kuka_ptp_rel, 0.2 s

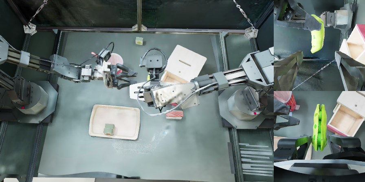R joints 16 11 -11 -29 95 103, -14 -55 241, 50 4 -87, 5 -100 -1, 31. L joints 9 -2 51 13 -49 -99, 30 8 235, -1 -100 -2, -1 2 -100, 56. Camera -317 -21 955, 38 2 -92, 3 -100 -1

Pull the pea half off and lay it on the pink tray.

R: PTP_REL {A1 -0.60, A2 0.17, A3 -0.74, A4 0.11, A5 0.71, A6 0.49}
R: GRIP(0.0)
L: GRIP(55.6)
